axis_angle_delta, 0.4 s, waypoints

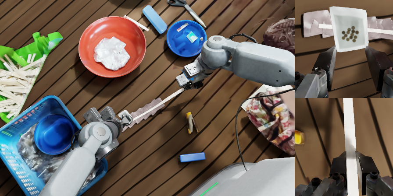R 384 -234 93, 3 25 -97, 99 -14 0, 12. L 406 38 128, 11 -39 -91, 0 -92 40, 35. Camera 216 79 1224, 19 -14 -97, -60 -80 0

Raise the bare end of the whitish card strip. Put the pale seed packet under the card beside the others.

right rotation: -0.61 0.01 0.79 0.1; gripper: 0.5
left position: -2.7 -3.9 -2.1; rotation: -0.87 0.06 -0.49 4.3; gripper: 2.8
